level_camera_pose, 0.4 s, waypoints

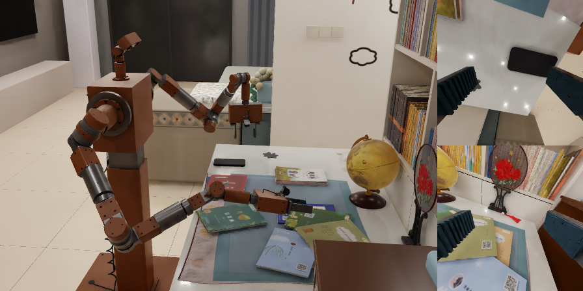R 273 681 1301, 99 15 -1, 3 -29 -96, 88. L 130 724 2134, 1 100 0, -99 1 -15, 88. Base. Head 0 52. Camera 877, 0 34 94, 100 0 0
R568670575599515499503471404088 L532681783501600500401501485088 B500500500 E500500

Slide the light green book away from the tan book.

R584669569598516485483514403088
